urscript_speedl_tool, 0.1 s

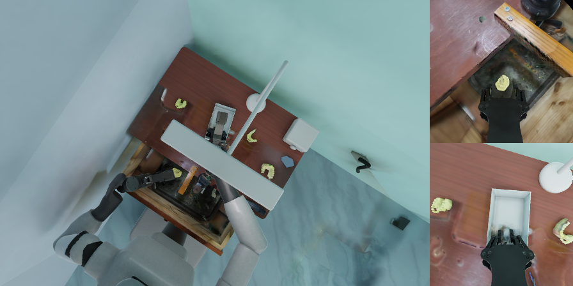R 14 1181 129, 10 87 48, 98 0 -20, 23. L -209 1282 -77, 56 82 12, 21 1 -98, 62. Camera 1199, 0 100 6, 100 0 0

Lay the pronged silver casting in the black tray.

speedl(in_tool([0.035, 0.001, -0.081, 0.00, -0.02, -0.02]), a=5) # right
rq_move(255) # right
speedl(in_tool([0.000, 0.000, 0.000, 0.00, 0.00, 0.00]), a=5) # left
rq_move(37) # left
